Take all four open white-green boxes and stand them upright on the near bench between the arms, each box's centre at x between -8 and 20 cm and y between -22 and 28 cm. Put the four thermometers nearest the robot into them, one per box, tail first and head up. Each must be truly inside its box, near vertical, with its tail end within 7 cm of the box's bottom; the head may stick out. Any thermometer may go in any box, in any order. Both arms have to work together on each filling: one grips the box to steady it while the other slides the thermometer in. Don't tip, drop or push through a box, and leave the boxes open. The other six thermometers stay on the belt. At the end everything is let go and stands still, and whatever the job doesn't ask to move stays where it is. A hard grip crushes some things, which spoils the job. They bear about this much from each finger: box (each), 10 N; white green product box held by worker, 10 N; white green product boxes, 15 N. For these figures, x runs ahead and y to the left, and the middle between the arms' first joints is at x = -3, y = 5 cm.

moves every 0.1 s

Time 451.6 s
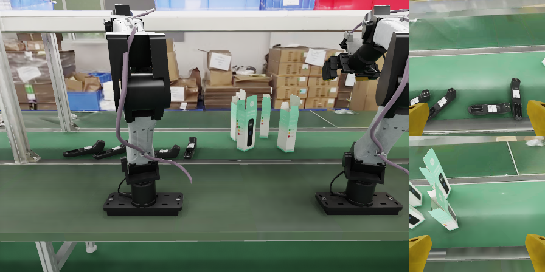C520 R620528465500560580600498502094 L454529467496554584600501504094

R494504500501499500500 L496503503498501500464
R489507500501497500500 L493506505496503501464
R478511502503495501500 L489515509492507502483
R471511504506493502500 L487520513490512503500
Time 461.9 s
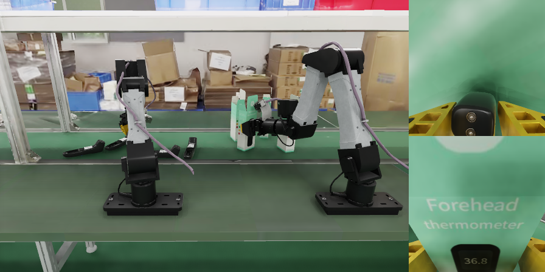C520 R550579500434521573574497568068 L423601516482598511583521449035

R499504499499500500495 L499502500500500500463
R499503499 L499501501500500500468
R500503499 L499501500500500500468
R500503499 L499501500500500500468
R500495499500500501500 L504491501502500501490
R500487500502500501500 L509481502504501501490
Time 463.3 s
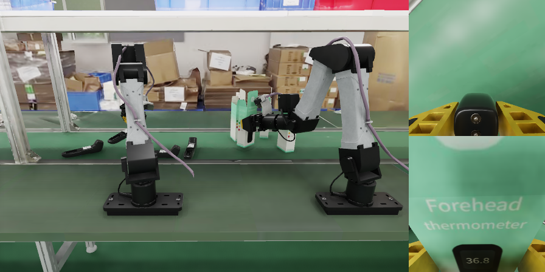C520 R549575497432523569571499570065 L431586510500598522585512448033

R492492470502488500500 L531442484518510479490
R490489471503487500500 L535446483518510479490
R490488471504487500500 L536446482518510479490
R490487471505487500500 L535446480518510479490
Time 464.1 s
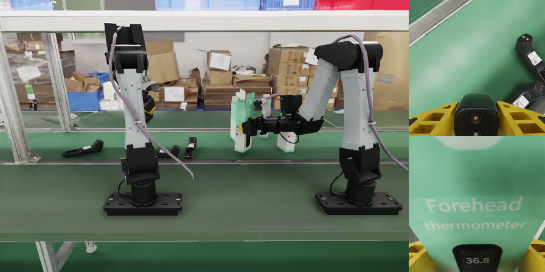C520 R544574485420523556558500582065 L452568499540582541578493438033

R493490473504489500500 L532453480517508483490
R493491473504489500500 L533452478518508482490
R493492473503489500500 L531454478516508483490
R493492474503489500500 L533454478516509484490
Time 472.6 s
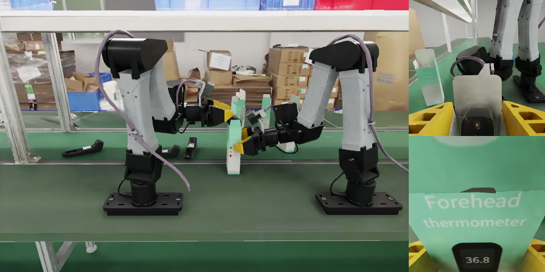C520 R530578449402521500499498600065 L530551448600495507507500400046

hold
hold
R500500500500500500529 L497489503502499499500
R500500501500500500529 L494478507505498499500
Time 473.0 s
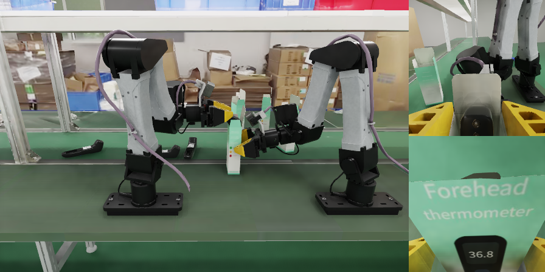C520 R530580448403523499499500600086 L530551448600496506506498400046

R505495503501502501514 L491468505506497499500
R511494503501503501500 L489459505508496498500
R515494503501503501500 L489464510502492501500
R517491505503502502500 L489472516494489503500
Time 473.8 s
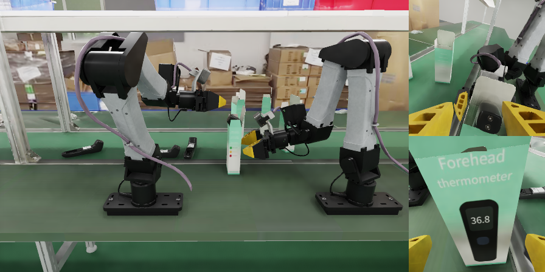C520 R538581448403525502503505600093 L523546455597513522525473407046

R519488504507503503477 L486498541495484511512
R521487507507508502477 L484501543494483513512
R521487515507514502489 L482501543495483514506
R520487524507518501500 L481502543495484515500
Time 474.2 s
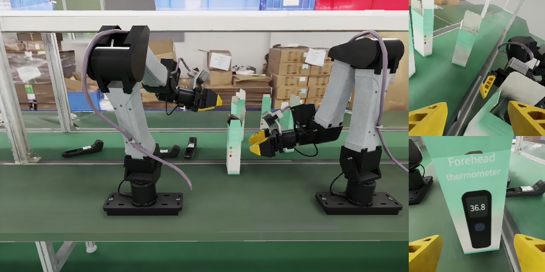C520 R545579449403524510511502599071 L519551464590531531542461418057

R517490538505522500500 L481504543495485516500
R515491547504524500500 L481506543495485517500
R511491548504524500500 L485507540494487518500
R507492547503524500500 L488508538492488518500
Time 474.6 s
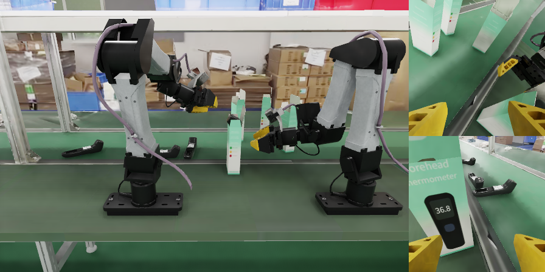C520 R548579458408525530531500595071 L513557473578552534558458431058

R506490550503525500500 L487509539492488518500
R506487554505526501500 L484511540492487519500
R504486554505526502500 L483512539492487519500
R503487553505527502500 L483513539492487520500
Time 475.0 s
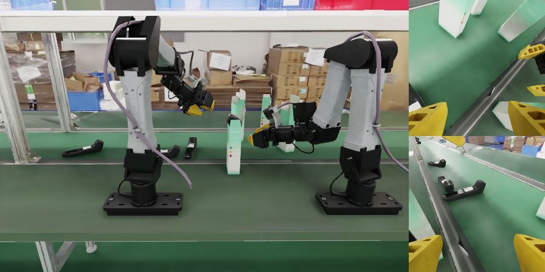C520 R549579470417526550551499586071 L508563482563571532573461444058

R503487553505527503500 L482513538491486520500
R503486553505528503500 L482514538490486520500
R504487553505528503500 L481515537490485520500
R504485552506528504500 L481515536491485520500
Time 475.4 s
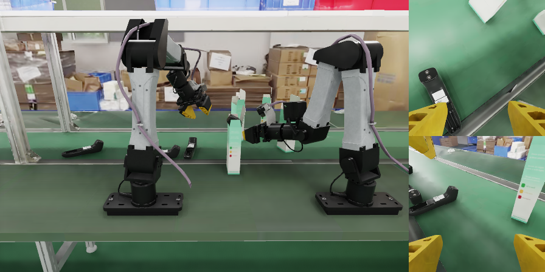C520 R549579482431525568570497571071 L502570490543587525586469459058

R505487551506529504500 L482516534491485520500
R506489550505529504500 L481516533491485520500
R506488548505529504500 L482517531490484520500
R507486547506529504500 L483518529490484521500
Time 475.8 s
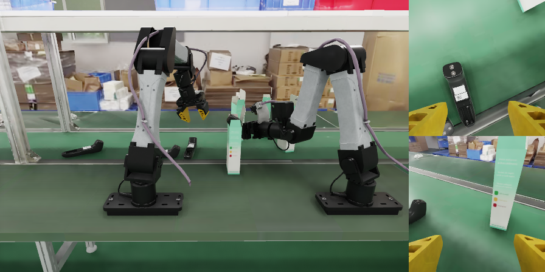C520 R548579492447523582584497555071 L498576495525596515594480471058

R505488545506528504500 L485519526491484521500
R505491541506527503500 L487518522493485520500
R506493531505521502500 L490512517496488515500
R506492524504515502500 L492511513499491511500
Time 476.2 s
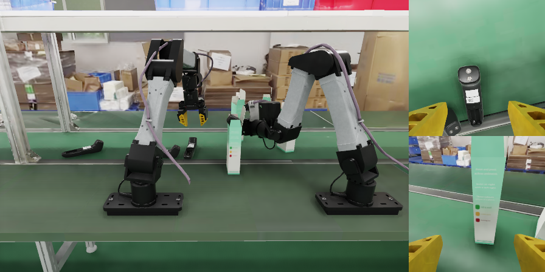C520 R548579503468520593594496533071 L494583500505600502599495484058

R504491521504510502500 L494510510501493508500
R500490519504507502500 L495512507500495506500
R499491517504505502500 L497512505499496505500
R499491515504504502500 L497513504499496505500
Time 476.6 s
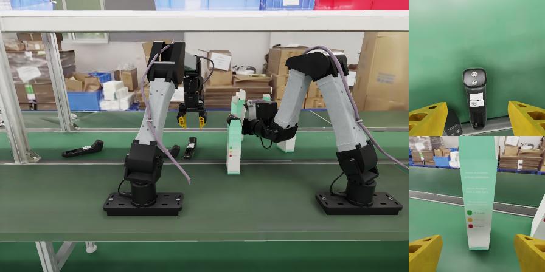C520 R548579506473519595596495528071 L493586500501600500599499487058

R498491515504503502500 L497512504500496504500
R498491515504503502500 L498511503500497504500
R499490514504503502500 L498510503500497504500
R499490513504503502500 L497512502499497503500
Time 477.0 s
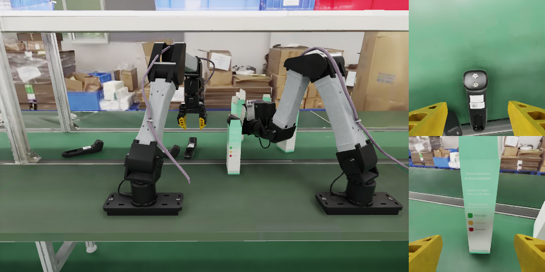C520 R547580507474518595596496527071 L493586500499600500599501488058

R499490513504502502500 L497514502499497503500
R499491512504502502500 L497513502499498503500
R500491511503502502500 L497512502499498503500
R500490510503502502500 L497510502499498503500
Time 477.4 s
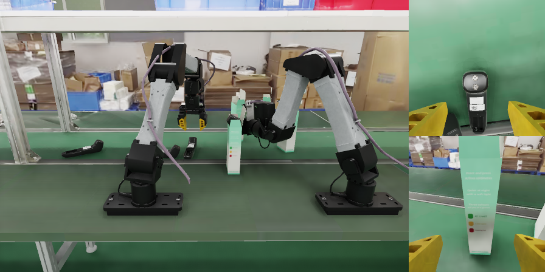C520 R547580508474518595596496527071 L493587500499600500599501489058

R500489510504502502500 L497509502500498503500
R500488510504502502500 L497509502500498503500
R501492508503502502500 L497509502500498502500
R501495505 L498507500
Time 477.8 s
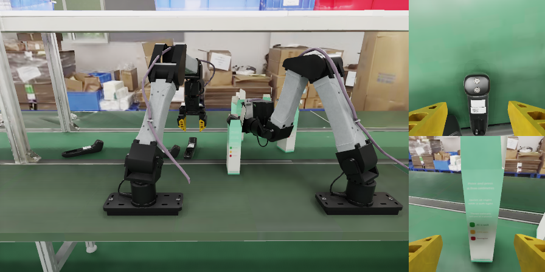C520 R546578510474516595596496527071 L493589500498600500599502489058

R502497503 L498505500
R502498502 L499503500
R501498501
hold
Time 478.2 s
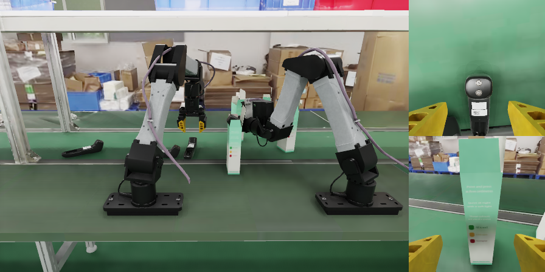C520 R546578510475515596596497526071 L492590500497600500599503490058

hold
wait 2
R500502510 L501508500
R500504520501500499500 L501518500
R498507527500500499490 L500526499
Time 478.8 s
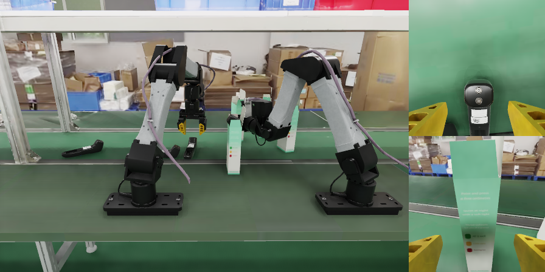C520 R546577515477513596597497524068 L492594501497600501599503490058

R495510529499499498490 L500530498
R492509522499498499487 L500525497
R492507516499497499491 L500519497
R494506507498496499491 L500508498
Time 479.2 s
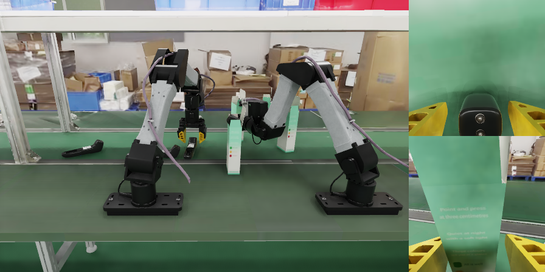C520 R545579522478513597597498522052 L492602500497600500599503490058

R496505503498496499494 L501503500
R496505500498497499500
R496504500499497499500
R496505499498497499500
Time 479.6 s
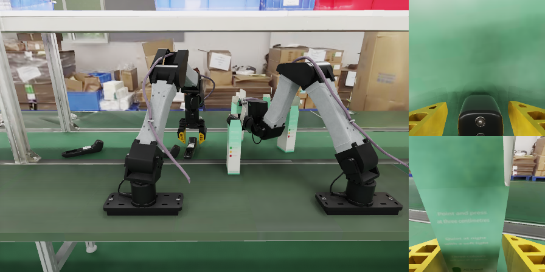C520 R545579523477513597597498523047 L492602500497600500599503490058

R496505499498497498500
R497504499499498499491 L501500500500500500460
R498501499500499499491 L501500500500500500460
R499501500500499499495 L501500500500500500463
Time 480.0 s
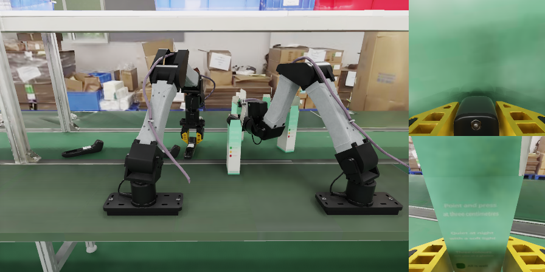C520 R544580523476514596597497525039 L493602500497600500599503490033

L499499501500500500468
L499499501500500500468
L500499501500500500468
R500484500502500501500 L501483505503500500490
R500467500503500502500 L502467509506500499490
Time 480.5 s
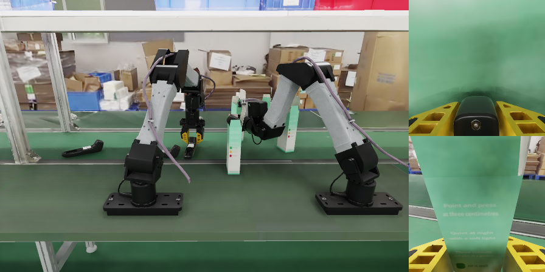C520 R544580523475515596597497525039 L492602500497600499599503490033

R495454496500501502500 L499462509507499497490
R490442492499501504500 L497460509509498494490
R487432491500502506500 L494458505509498493490
R481421485500503508500 L495445499515500489490
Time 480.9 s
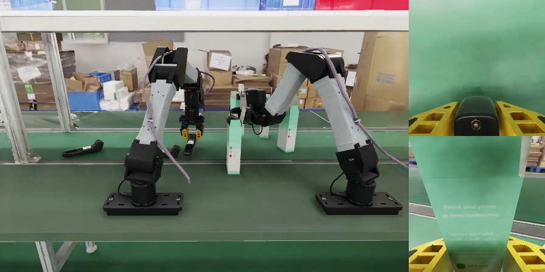C520 R543573521476525594596496526039 L492597501499600502600502491033

R477417478498505509500 L496437493519501485490
R484430483501505509500 L499446493515502487490
R484430478503506511500 L501447489516505486490
R484438471500507509500 L501451484517508486490
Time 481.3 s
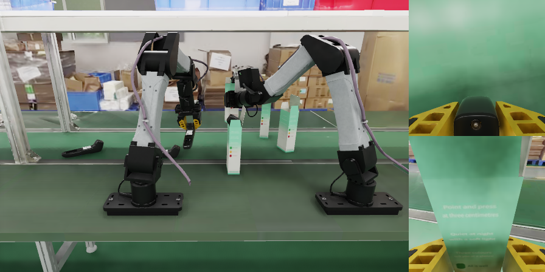C520 R536558515477531592597499525039 L492585499510598519599492490033

R478439459499508508500 L499448474518509485490
R474430454503508511500 L499441474521510484490
R480435455505509511500 L500444476520511485490
R487446458505510511500 L501452476518511487490
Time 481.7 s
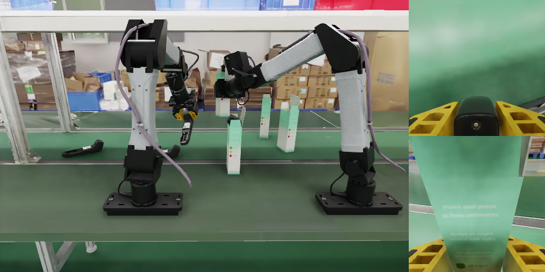C520 R526546503477535591597502524039 L491574493522592533597483483033

R491458462505510509500 L501460478516510489490
R493469461505510508500 L501462477515510490490
R495476458504509507500 L501460478516510490490
R497480456504509506500 L501459478517510490490
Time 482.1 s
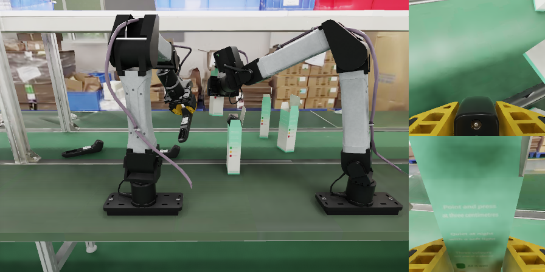C520 R519542489480533592598505520039 L490565486534583544593477472033

R499480455505508506500 L501460477517510490490
R500483454505508505500 L502461475517510490490
R502486454505508504500 L502462476517510490490
R504490454505508504500 L503462475517510490490
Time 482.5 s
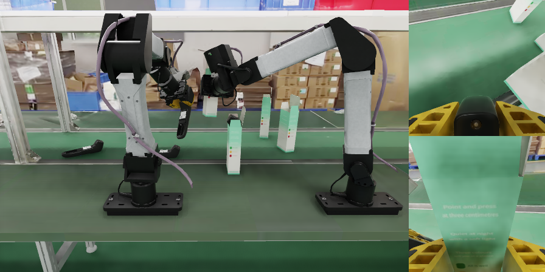C520 R513539475480530594598507518039 L490556481543573553590474464033

R507492453505508503500 L503462475517510490490
R509493454505507503500 L503463474517510491490
R510493454506507503500 L504463474518510491490
R512494454507506503500 L504463473518510491490
